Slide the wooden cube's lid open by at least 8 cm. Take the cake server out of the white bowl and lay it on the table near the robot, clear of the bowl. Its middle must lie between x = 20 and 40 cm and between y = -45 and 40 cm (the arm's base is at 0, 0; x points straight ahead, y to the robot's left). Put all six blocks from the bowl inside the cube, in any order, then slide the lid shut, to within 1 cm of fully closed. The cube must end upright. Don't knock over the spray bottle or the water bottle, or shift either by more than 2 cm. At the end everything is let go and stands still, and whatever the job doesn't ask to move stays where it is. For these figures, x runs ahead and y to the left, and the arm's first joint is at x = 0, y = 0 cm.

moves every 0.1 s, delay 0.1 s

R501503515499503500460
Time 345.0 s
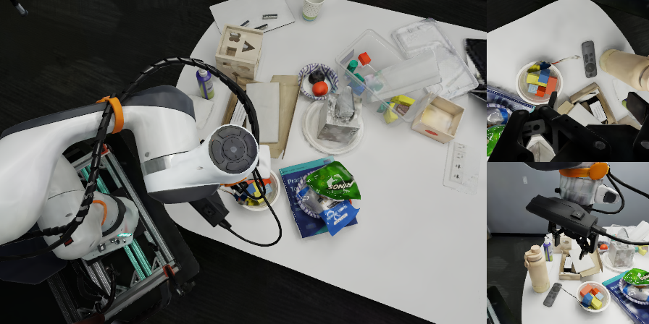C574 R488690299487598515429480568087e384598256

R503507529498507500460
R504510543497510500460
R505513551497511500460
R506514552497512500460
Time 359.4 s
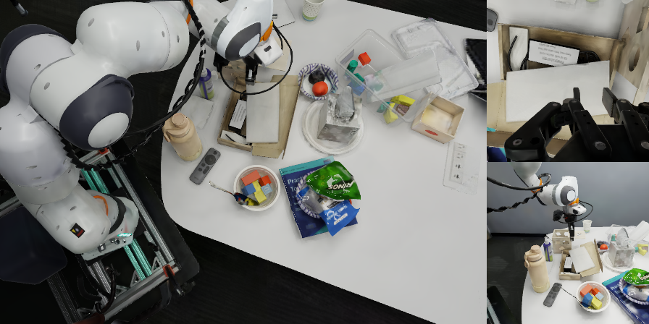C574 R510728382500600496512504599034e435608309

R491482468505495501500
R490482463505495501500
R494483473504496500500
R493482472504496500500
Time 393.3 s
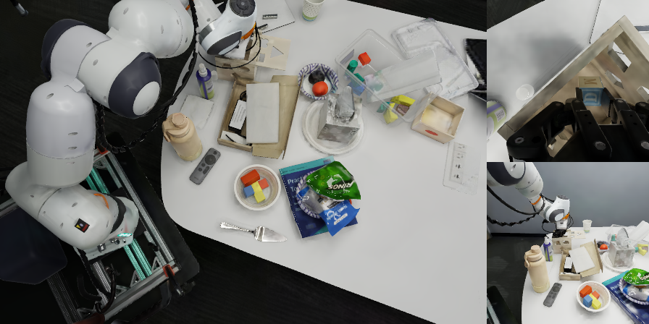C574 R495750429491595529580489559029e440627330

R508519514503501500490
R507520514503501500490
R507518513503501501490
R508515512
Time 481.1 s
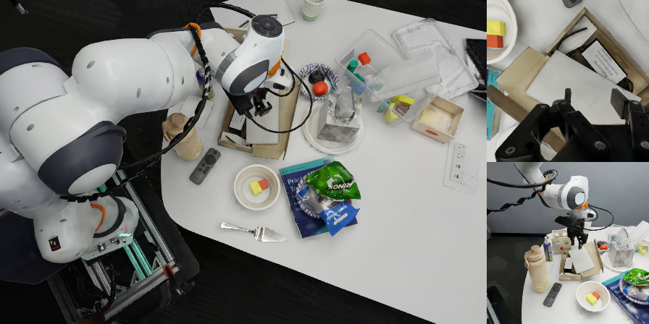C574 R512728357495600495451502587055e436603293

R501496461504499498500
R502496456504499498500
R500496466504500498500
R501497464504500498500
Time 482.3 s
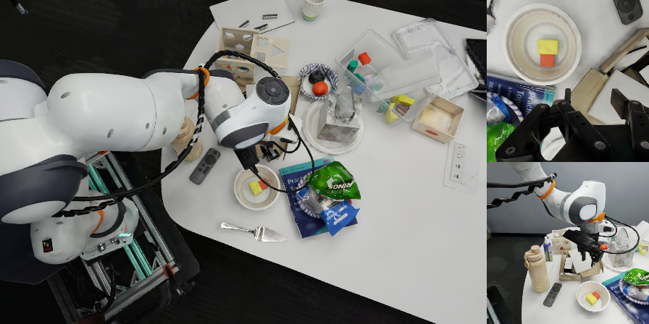C574 R518731323498600497452501588055e429598285

R503504471503500499500
R503504471503500499500
R503504473503500499500
R502502479503499499500
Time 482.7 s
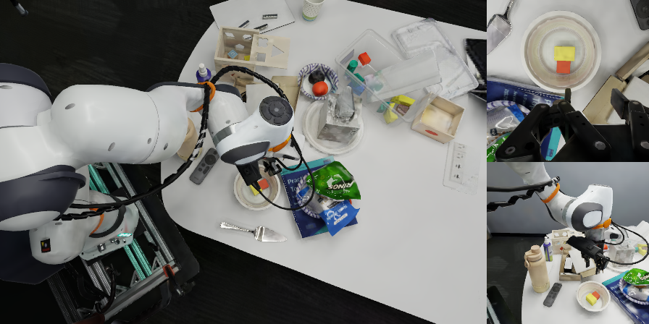C574 R519733314498600497453501588055e429598283

R502502484503499499500
R501501488503499499500
R501501490503499499500
R501501491503500499500
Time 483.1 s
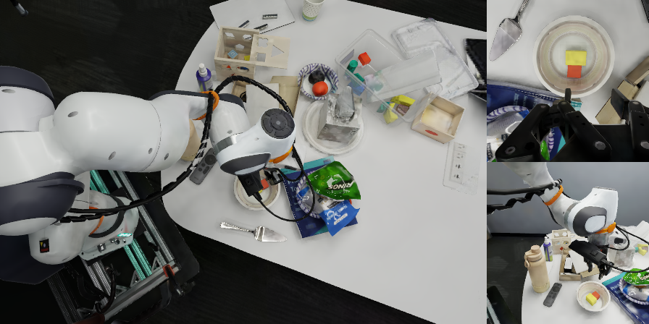C574 R520734309498600498453501588055e429598282

R502501491503500499500
R502501491503500499500
R502501491503499499500
R502501493503499499500
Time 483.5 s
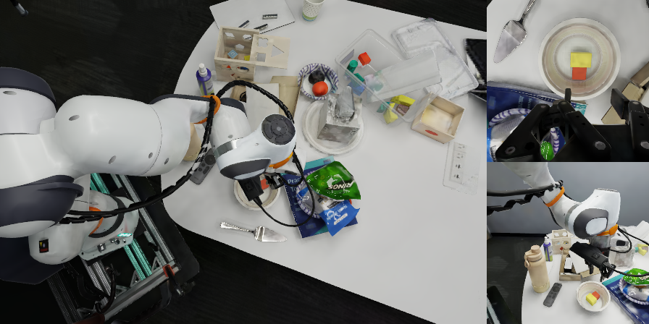C574 R520734306499600498453502588055e429598282

R501501496503499499500
R501500499503499499500
R500500500503499499500
R500500501503500499500
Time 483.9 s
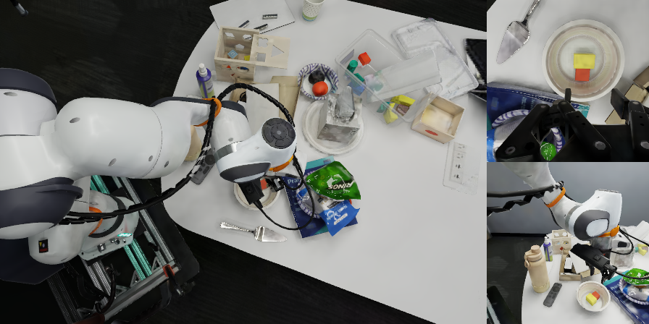C574 R520735305499600498453502588055e430598282

R500500501503500499500
R500499500
hold
hold
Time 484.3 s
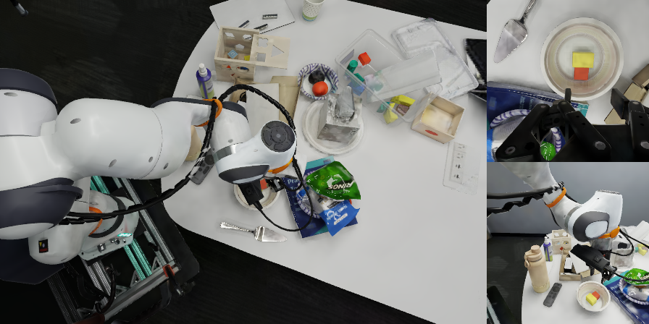C574 R520735306499600500453500588055e429598281

hold
hold
hold
hold
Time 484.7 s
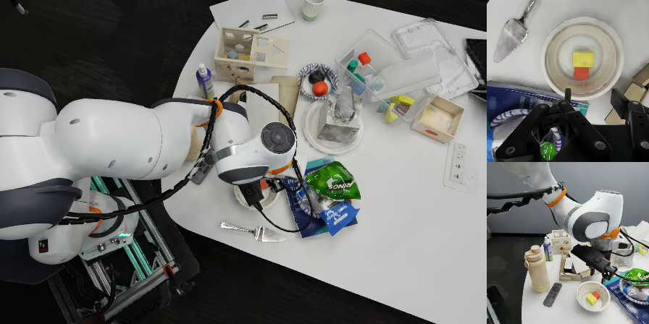C574 R520735305500600500453500588055e429598281

hold
hold
hold
hold
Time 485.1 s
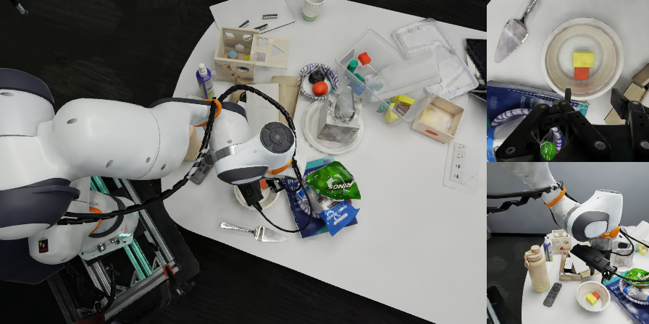C574 R520735305500600500453500588055e429598281

hold
R497511499
R493522497501500501500
R489535495502501501500
R488546494503501502500
R491544494502501502500
R495546495
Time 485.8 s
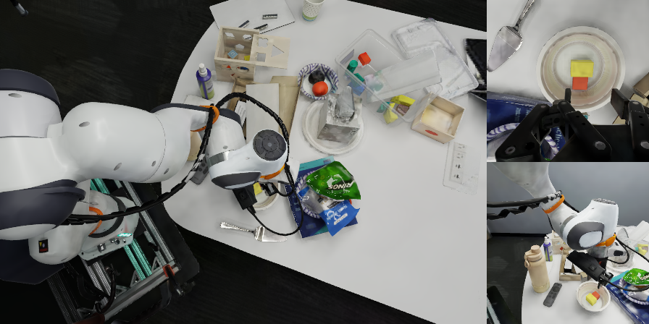C574 R515744304499600502453498588055e432599281

R499543497502500501500
R501536498
R502533499
R504529499
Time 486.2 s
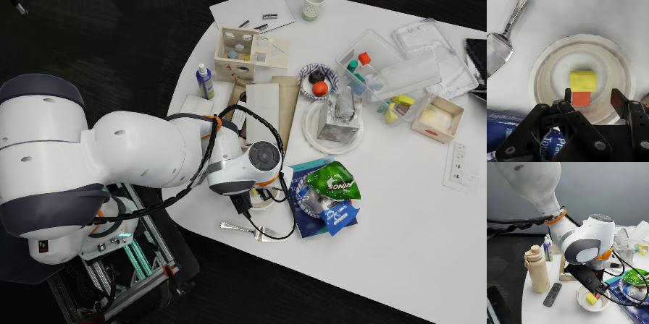C574 R513753303498600503454496589055e439602281

R505527499
R505523499
R505521499
R506519500
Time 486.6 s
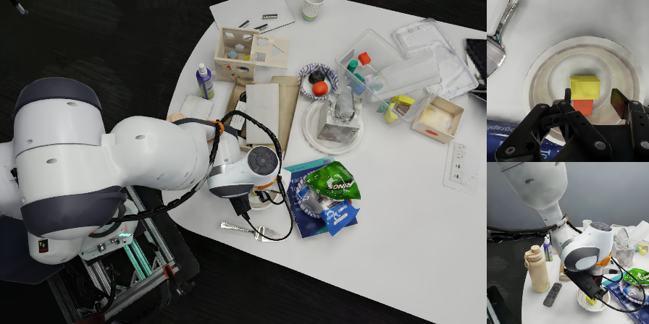C574 R513758303498600504454496589055e443605282

R507518500
R507517500
R507518500
R507517500
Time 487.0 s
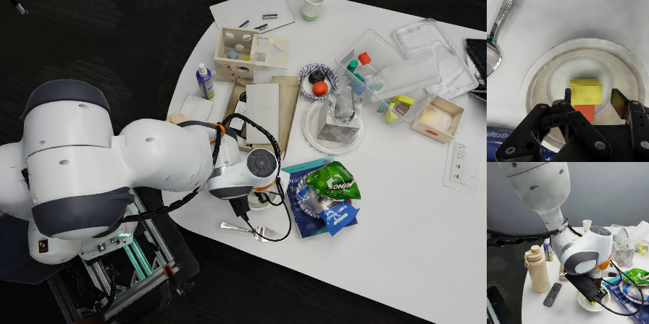C574 R512761303498600504455495589055e445606282

R508515501
R508512501
R509510501
R509508501
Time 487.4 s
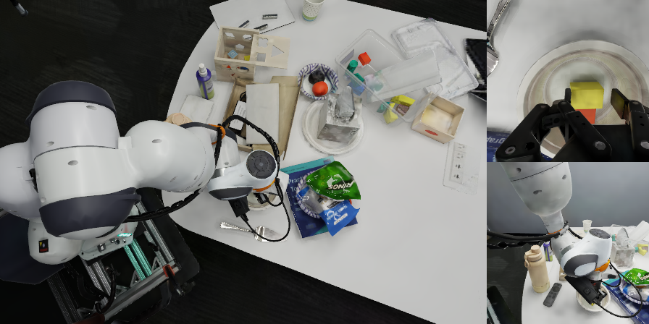C574 R512763303498600505455495589055e447607282

R509508500
R509508500
R507508500
R505506501
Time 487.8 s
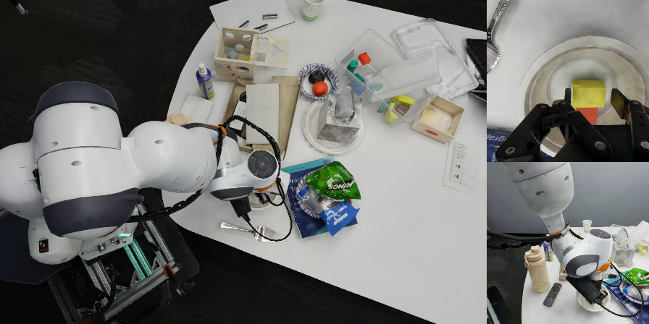C574 R514764303498600504453496588055e448608282

R503504501
R501501501
hold
R499498500
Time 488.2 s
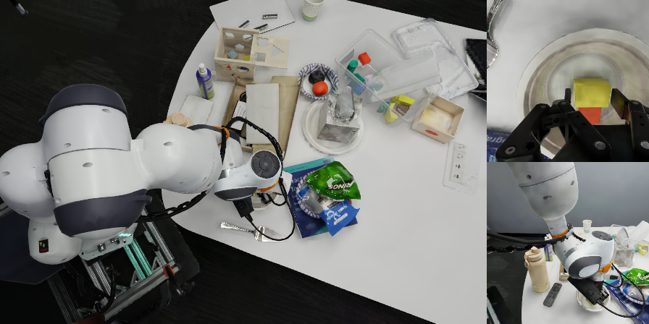C574 R515766303498600504453496588055e450609282

R499497500
R499497500
R499497500
R499497500
R499497499
R499497499
R499497499
R499498499500500500460
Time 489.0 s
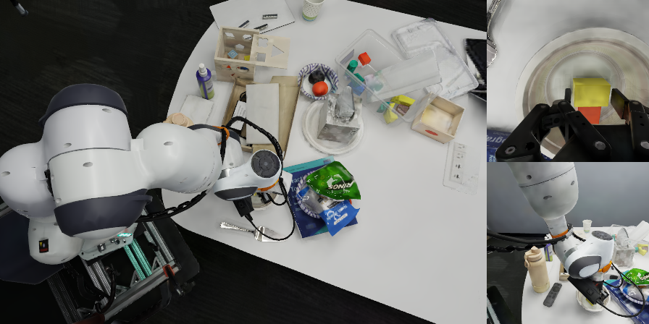C574 R515765303498600504454496588055e450609282

R498498499500500500460
R497499499500500500460
R497500499500500500460
R497500499500500501460
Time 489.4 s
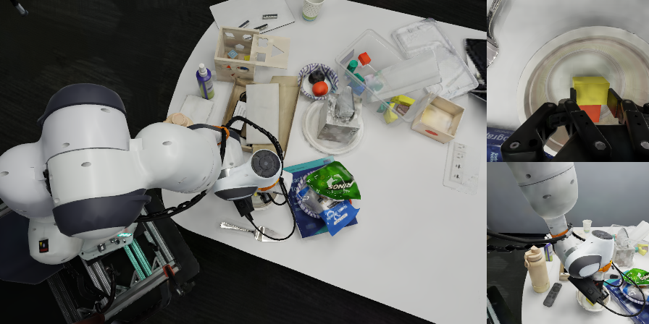C574 R515765303498600504454496588043e449609282

R497500499500500500460
R498500499
R498500500
hold
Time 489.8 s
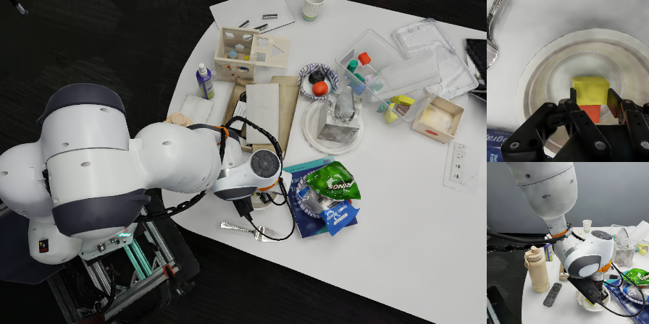C574 R514765303498600504453496588043e449609282

hold
R496485497
R492471494
R486454491
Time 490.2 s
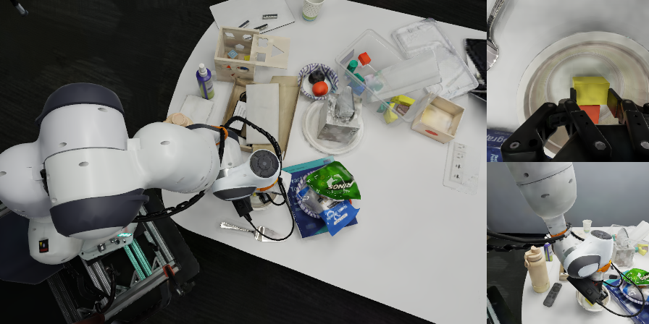C574 R514763303499600503454496588043e446607282

R480441489
R478434502
R478432516500499502490
R481444531499498501490
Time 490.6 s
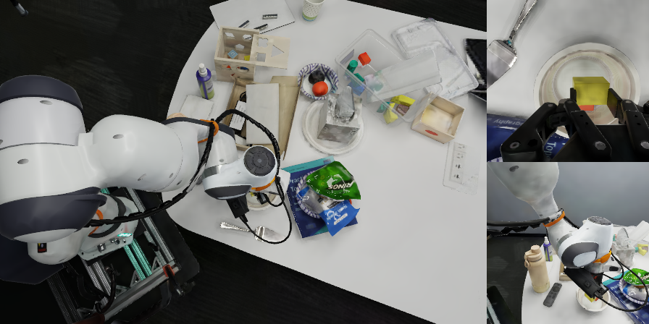C574 R511747302500600503454497589043e433600281

R485456540
R488467545
R491480536
R494483537
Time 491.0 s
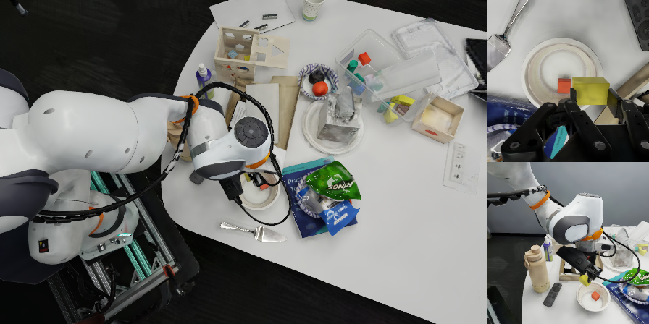C574 R508735312501600501452500588043e421596283

R497482539501500503490
R499479546500500502490
R500481541
R500482543
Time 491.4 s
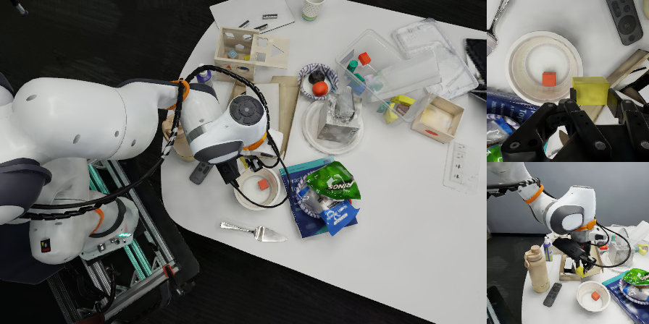C574 R506731323502600501452500588043e418595284

R500484544
R501485548
R502488540
R502492543499499503490
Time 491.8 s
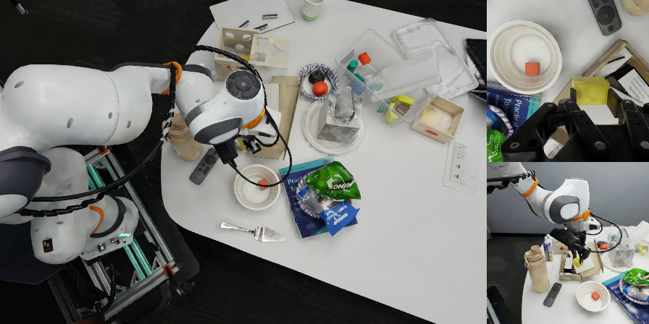C574 R505726334502600501452500588043e417595286

R503496546499498503490
R503498552499498503490
R504501545500499504490
R504503547500499504490
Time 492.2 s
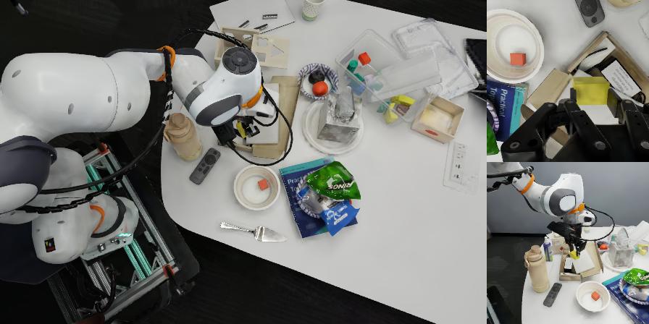C574 R504724345503600500451501587043e419596288

R504504548500499504490
R504504554500499504490
R503504546500499504490
R503504548500500504490
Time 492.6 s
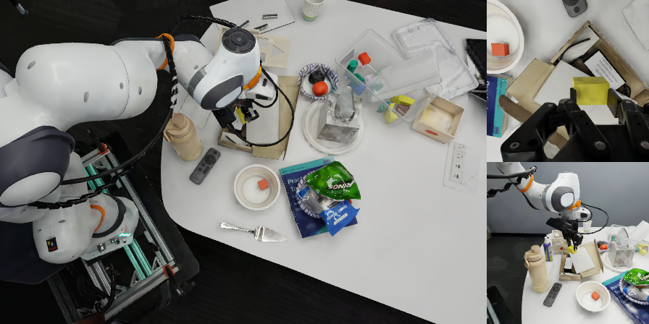C574 R504724357503600501450501587043e423598290

R504504549499500504490
R504504554499499504490
R504504547499499504490
R503505549500499504490
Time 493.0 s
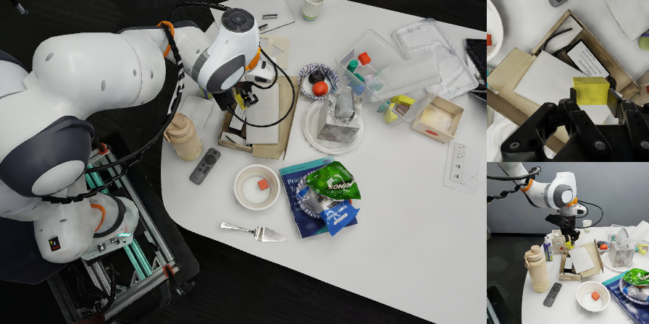C574 R503723368503600501449501586043e428600293

R503505550500500504490
R503505555499500504490
R503505546499500504490
R503506548499499504490
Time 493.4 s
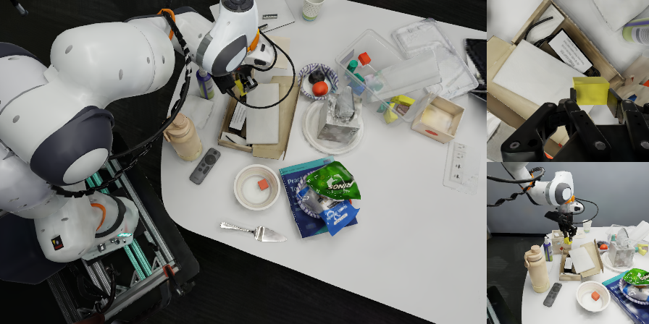C574 R503723381503600501449501586043e433603298

R503507550499499504490
R503506554499499504490e527526531
R503507547499500504490e523523528
R503507548499500503490
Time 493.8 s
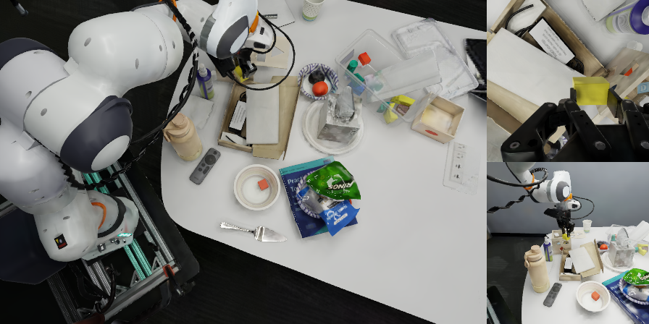C574 R502722393502600501448500585043e438607303

R503508549499500503490
R504508552499500503490
R504508543498500503490
R505509545498500503490
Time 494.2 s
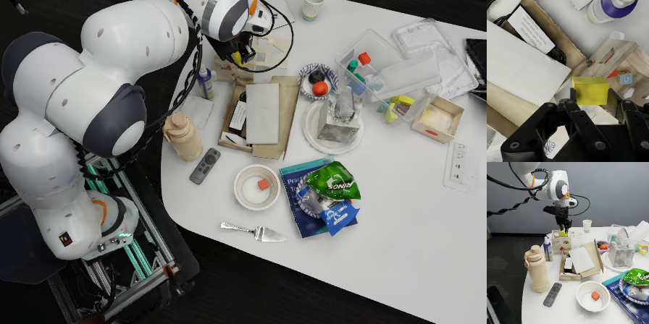C574 R501722405502600502447500585043e441611309

R505510544498500503490
R505510543498500503490
R505511540498500503490
R505511532498500503490
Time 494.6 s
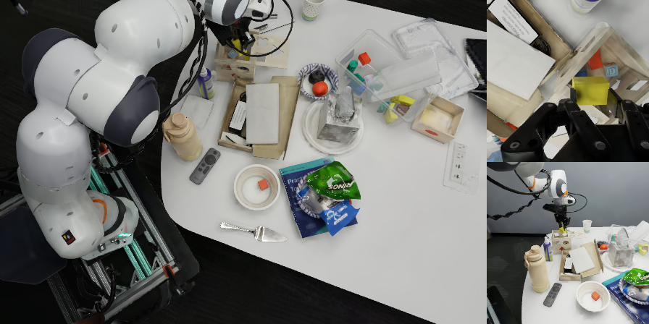C574 R501721415502600502447500585043e444616315

R505511527498500503490
R505511523498501503490
R504510520498501502490
R504510518498501502490
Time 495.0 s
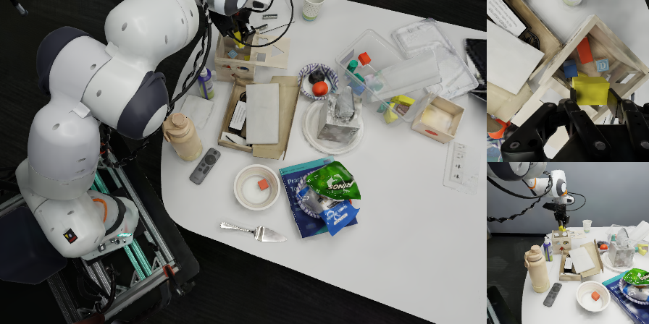C574 R502721422501600502446499584043e445620319

R503510516498500502490
R503510515498500502490
R503511515498500502490
R502511513498501502490
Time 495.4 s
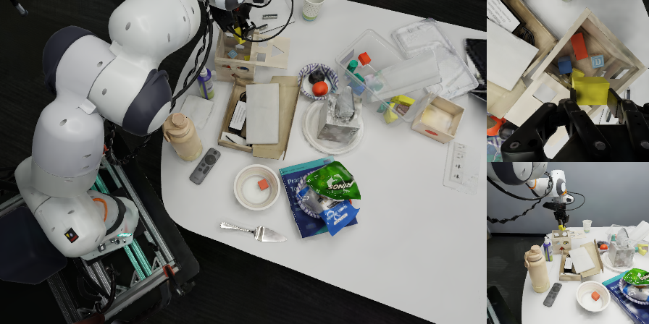C574 R502721425502600502446499584043e446623321

R502511510498501503490
R502511507498501503490
R503511505498500502490
R502511504498500502490
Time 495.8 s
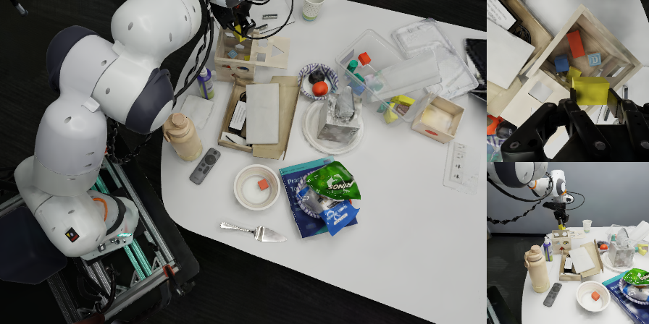C574 R502721427502600502446499584043e447624322

R502511503497500502490
R502509504
R503506505
R503502504
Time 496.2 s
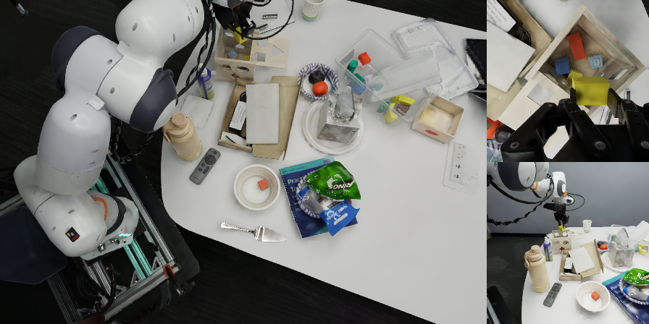C574 R502724427500600500446500584043e447626324

R502498502
R501497500
R500497499
R499498498
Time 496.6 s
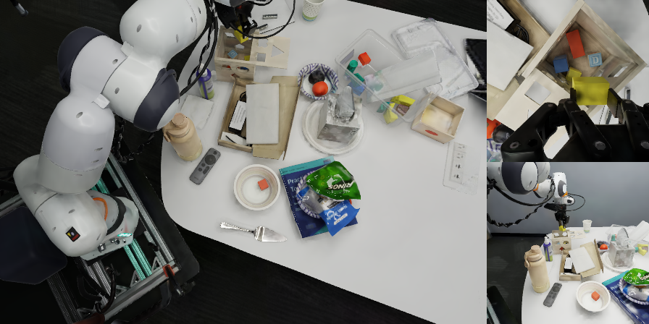C574 R503724428500600500447500585043e448628325

R498499498
R498499498
R498499497
R499499497
R499499497
R499499497
R494507494497500506490
R490515490493500512490
R486525490491500516490
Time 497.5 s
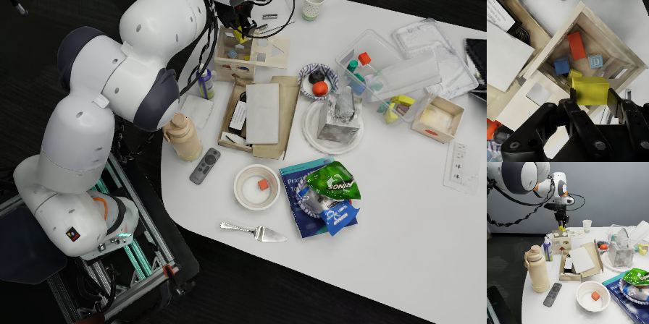C574 R501725425497600495446503584043e449630326

R485535495492501519490
R487544502496501515490
R488550505499501511490
R488549507501501508490
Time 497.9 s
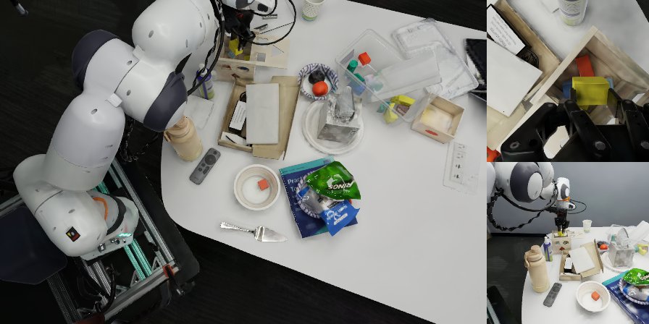C574 R498735420485598485446504584043e451635328

R489543508503501505490
R492535510504501503490
R495523510505501502490
R495520509504501502490
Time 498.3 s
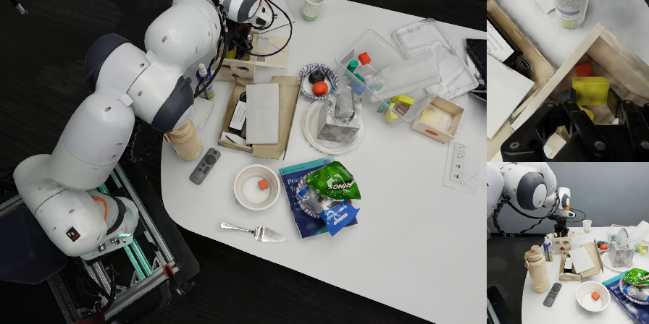C574 R495746419482597484446504584043e453640330

R496518508504501502490
R496518508504501501490
R496519508504501501490
R497516508504501501490
